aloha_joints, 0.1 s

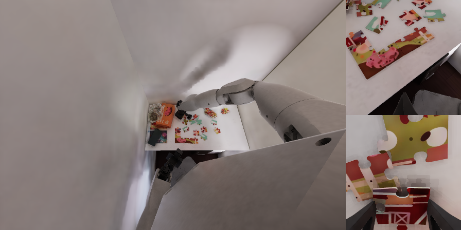R joints -44 -41 95 59 93 42 10, 495 -327 25, -1 -2 -100, -30 95 -2, 52. L joints -12 28 -50 -98 -7 15 23, 238 -92 136, 20 -75 -63, -97 -25 -1, 0. Torso joints -36. Base. Head -38 65. Camera 183 7 983, 35 -27 -90, -62 -79 0
[-0.202, 0.490, -0.876, -1.716, -0.123, 0.270, 0.393, 0.00, -0.765, -0.715, 1.653, 1.032, 1.627, 0.738, 0.177, 0.58, -0.036, 0.000, 0.000, 0.000, -0.668, 1.130]

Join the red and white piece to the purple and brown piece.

[-0.202, 0.490, -0.876, -1.716, -0.123, 0.270, 0.393, 0.00, -0.766, -0.714, 1.652, 1.032, 1.627, 0.739, 0.177, 0.52, -0.036, 0.000, 0.000, 0.001, -0.668, 1.130]
